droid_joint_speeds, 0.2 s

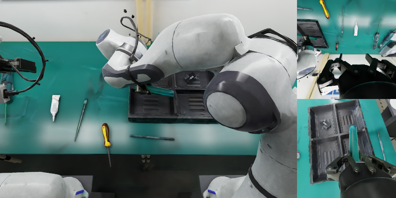R joints 27 30 17 -102 -26 105 -23, 450 -18 110, -7 -48 -87, -98 19 -2, 35. L joints 2 -62 9 -160 6 126 3, 349 392 390, 47 1 -88, -1 100 0, 88. Camera 2 -6 847, 47 -1 -88, 0 -100 1

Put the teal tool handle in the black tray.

[0.02, 0.14, -0.03, -0.01, -0.05, 0.13, 0.05, 1.00, 0.00, 0.00, 0.00, 0.00, 0.00, 0.00, 0.00, 0.01]
